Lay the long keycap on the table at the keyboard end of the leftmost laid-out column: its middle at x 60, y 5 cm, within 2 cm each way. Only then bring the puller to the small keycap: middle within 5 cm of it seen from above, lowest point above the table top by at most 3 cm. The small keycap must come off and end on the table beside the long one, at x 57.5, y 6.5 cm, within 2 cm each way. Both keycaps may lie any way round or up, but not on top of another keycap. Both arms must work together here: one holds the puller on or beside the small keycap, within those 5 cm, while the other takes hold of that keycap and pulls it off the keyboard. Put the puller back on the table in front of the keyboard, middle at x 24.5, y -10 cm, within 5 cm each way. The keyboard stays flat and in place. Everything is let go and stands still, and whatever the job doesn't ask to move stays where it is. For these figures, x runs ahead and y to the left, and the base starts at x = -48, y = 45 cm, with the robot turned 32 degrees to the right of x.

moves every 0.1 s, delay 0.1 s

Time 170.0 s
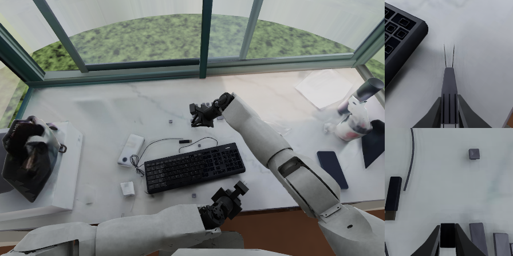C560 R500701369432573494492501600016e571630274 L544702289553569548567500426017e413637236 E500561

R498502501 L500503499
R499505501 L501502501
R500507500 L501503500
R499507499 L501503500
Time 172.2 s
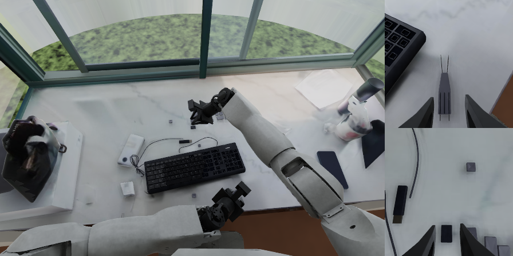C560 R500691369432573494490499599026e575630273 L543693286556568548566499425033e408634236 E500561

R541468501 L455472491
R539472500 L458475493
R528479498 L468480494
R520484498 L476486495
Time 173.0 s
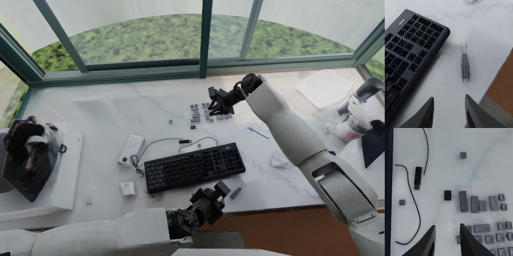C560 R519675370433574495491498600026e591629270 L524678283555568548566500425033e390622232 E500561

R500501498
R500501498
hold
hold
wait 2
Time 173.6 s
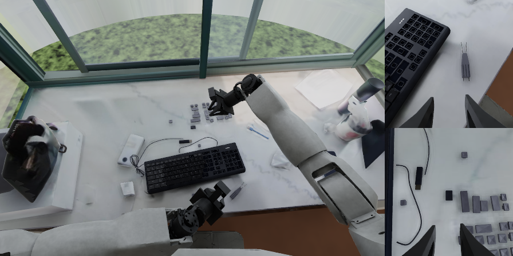C560 R519675370433574495491499600026e591629270 L524678283555569548566500425033e390622232 E500561

hold
hold
hold
hold
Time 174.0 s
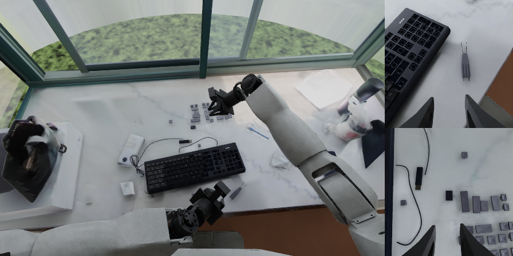C560 R518675369433574495491499600026e591629270 L524678283555569548566500425033e390622232 E500561

hold
hold
hold
hold
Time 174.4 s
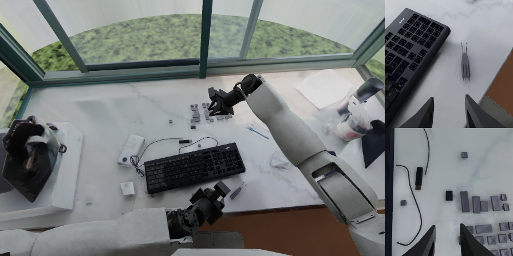C560 R518675369433574495491499600026e591629270 L524678283555569548566500425033e390622232 E500561

hold
hold
hold
hold
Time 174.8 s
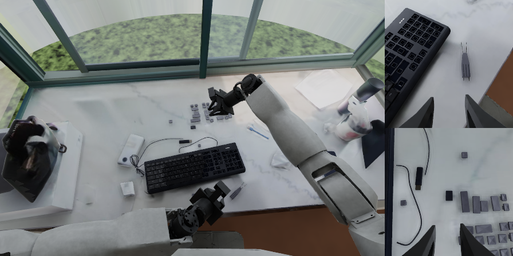C560 R518675369433574495491499600026e591629270 L524678283555569548566500425033e390622232 E500561

done
